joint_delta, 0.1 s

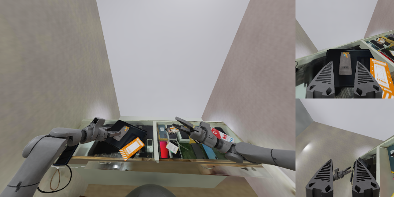R joints -6 -79 -95 -92 127 -8 67, 483 -168 219, 51 85 15, 33 -3 -94, 91. L joints 71 28 -22 -137 -7 66 -44, 491 283 120, 67 -33 -66, -45 -89 0, 90. Base. Camera 46 26 662, 87 0 -50, 0 -100 0

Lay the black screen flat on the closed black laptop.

R500500500500500500500501 L501500500499499500498502
